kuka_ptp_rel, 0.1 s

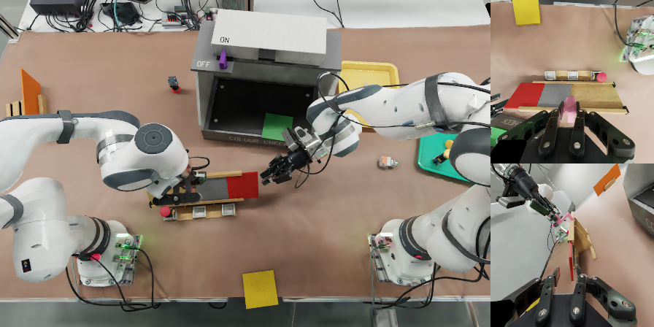R joints 42 15 3 -144 99 119 -116, 194 -42 126, -42 82 -39, 77 10 -63, 37. L joints -75 -28 8 -159 6 131 103, 150 205 209, 0 -1 -100, -8 100 -1, 26. Camera -88 16 1042, 35 1 -94, 0 -100 -1

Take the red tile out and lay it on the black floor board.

R: PTP_REL {A1 -0.06, A2 -0.09, A3 0.09, A4 -0.03, A5 -0.01, A6 0.14, A7 0.07}
R: GRIP(36.8)
L: GRIP(0.2)
